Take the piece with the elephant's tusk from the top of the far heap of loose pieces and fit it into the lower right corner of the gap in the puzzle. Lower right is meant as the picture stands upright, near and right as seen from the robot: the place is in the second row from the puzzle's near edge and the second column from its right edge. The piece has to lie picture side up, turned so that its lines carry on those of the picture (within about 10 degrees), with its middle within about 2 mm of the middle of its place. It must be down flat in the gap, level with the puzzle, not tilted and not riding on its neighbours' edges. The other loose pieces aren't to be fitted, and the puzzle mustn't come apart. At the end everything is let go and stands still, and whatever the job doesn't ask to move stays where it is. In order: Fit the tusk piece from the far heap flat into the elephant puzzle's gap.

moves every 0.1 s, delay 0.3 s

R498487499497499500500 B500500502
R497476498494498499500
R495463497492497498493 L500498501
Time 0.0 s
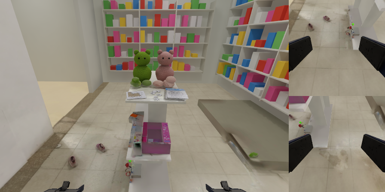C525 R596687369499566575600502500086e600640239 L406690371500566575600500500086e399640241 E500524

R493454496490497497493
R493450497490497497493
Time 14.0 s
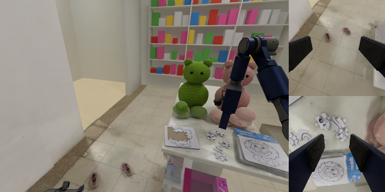C525 R583586369500600499554501584043e600553317 L406690371500566575600500500086e399640241 E500524

R501507503500491500500
R501507502500492500500
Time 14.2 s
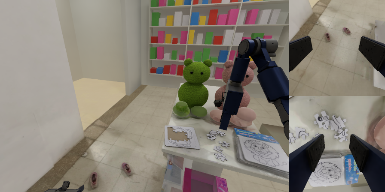C525 R583587370500600500548500588043e601553317 L406690371500566575600500500086e399640241 E500524

R502507501500492500500
R502506501500493500500
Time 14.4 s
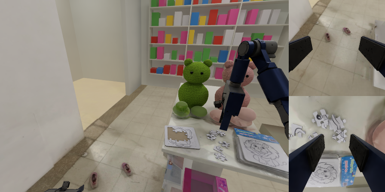C525 R584588371500600500541500591043e601554317 L406690371500566575600500500086e399640241 E500524

R501503501500496500500
R500503501
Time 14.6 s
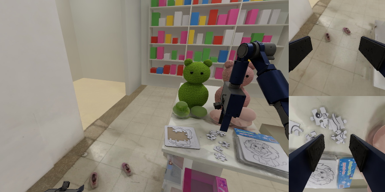C525 R584590371500600500535500594043e602555317 L406690371500566575600500500086e399640241 E500524

R500504501500499500500
R500505500
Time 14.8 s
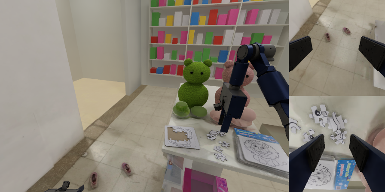C525 R585591371500600500531500595043e602555317 L406690371500566575600500500086e399640241 E500524

R500505500500499500500
R500504500
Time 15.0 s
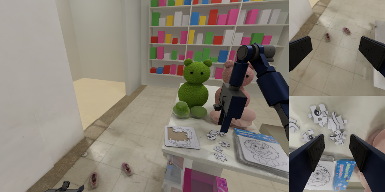C525 R585591371500600500530500595043e603556317 L406690371500566575600500500086e399640241 E500524

R500504500500498500500
R500504501
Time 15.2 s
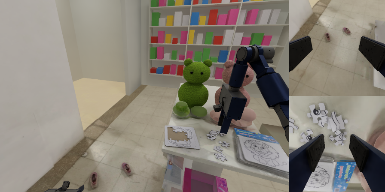C525 R585593371500600500529500596043e603557317 L406690371500566575600500500086e399640241 E500524

R501504501
R501504500500499500500
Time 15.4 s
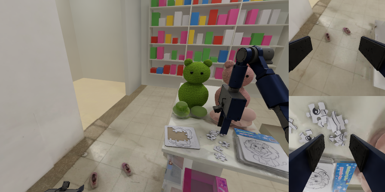C525 R585593371500600500528500596043e603557317 L406690371500566575600500500086e399640241 E500524

R500504500
R500504500500499500500
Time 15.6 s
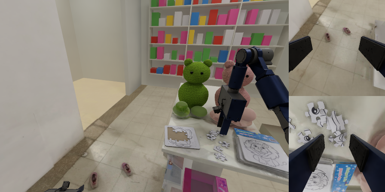C525 R585594372501600500527500596043e603558317 L406690371500566575600500500086e399640241 E500524

R500504501
R500502501
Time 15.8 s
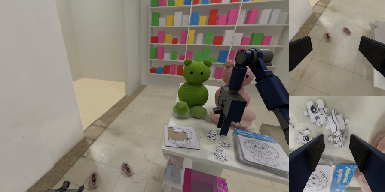C525 R585595371501600500527500596043e603559317 L406690371500566575600500500086e399640241 E500524

hold
hold
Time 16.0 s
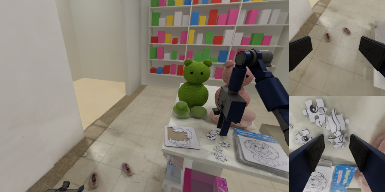C525 R585596372501600500526500597043e603559317 L406690371500566575600500500086e399640241 E500524

hold
R500501500
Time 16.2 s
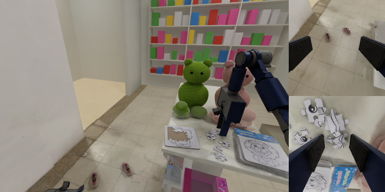C525 R585596372501600500526500597043e603560317 L406690371500566575600500500086e399640241 E500524

R499503501
R499503501
R499503501
R500503500
R500503500
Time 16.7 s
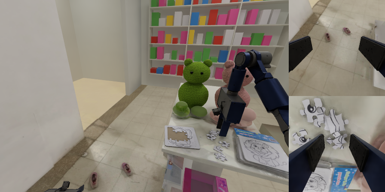C525 R585597372501600500526500597043e603560317 L406690371500566575600500500086e399640241 E500524

R500503500
R500503500
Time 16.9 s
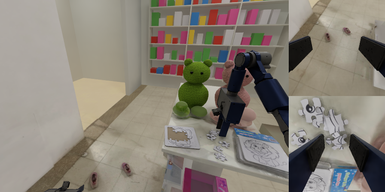C525 R585598372500600500526500597043e603560317 L406690371500566575600500500086e399640241 E500524

R500503500
R500503500
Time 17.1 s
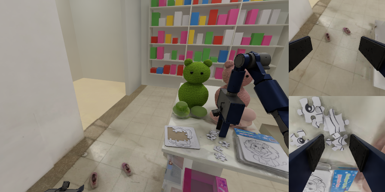C525 R585598372501600500526500597043e603561317 L406690371500566575600500500086e399640241 E500524

R500503500
R500502500
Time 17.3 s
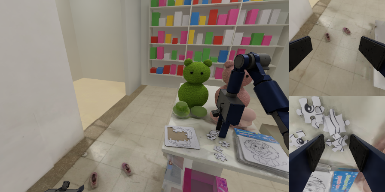C525 R585599372500600500525500597043e603561317 L406690371500566575600500500086e399640241 E500524

R500500500
hold
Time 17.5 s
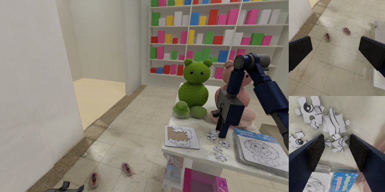C525 R585599372501600500525500597043e604562317 L406690371500566575600500500086e399640241 E500524

hold
hold
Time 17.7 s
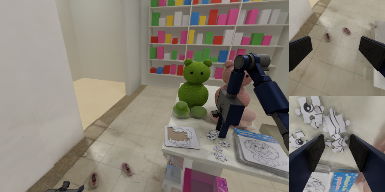C525 R585599372501600500525500597043e604562317 L406690371500566575600500500086e399640241 E500524

R500501500500500500495
R500501500500500500495
R500500501500500500493
R500500501500500500493
R500501501500500500493
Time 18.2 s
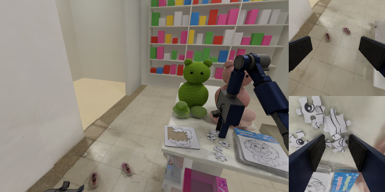C525 R584599372500600500525500597040e604562317 L406690371500566575600500500086e399640241 E500524

R500500501500500500495
R500500500501500500495
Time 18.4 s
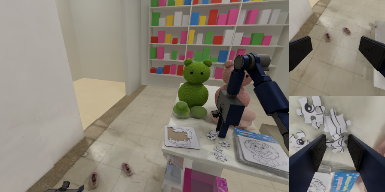C525 R584599372500600500526500597036e604562317 L406690371500566575600500500086e399640241 E500524

R500501500501500500506
hold
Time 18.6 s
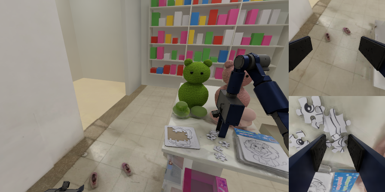C525 R584599372500600499526501597036e604562317 L406690371500566575600500500086e399640241 E500524

hold
hold
